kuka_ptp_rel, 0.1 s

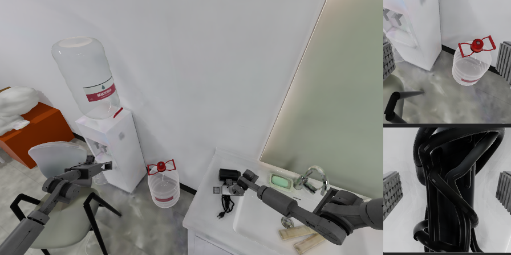R joints -67 100 68 -49 -8 43 51, 560 -207 24, 47 -5 -88, -9 -100 1, 79. L joints 74 105 -94 -79 10 42 -18, 613 418 215, 75 -3 -66, -2 -100 1, 81. Torso joints 386. Base. Camera 56 -2 945, 74 -2 -67, -2 -100 1

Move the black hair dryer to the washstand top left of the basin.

R: PTP_REL {A1 -1.62, A2 -0.24, A3 -0.89, A4 -4.18, A5 -2.07, A6 1.90, A7 1.56}
R: GRIP(80.5)
